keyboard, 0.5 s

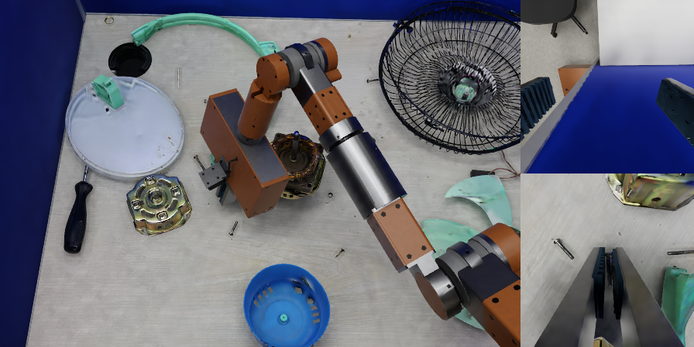R -52 919 399, -23 97 -12, -47 0 88, 5. L -436 512 209, -1 100 0, 5 0 100, 88. Camera 955, 0 90 43, 100 0 0

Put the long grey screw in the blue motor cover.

R> d21 r32 s45 i5 e3 l7 x5
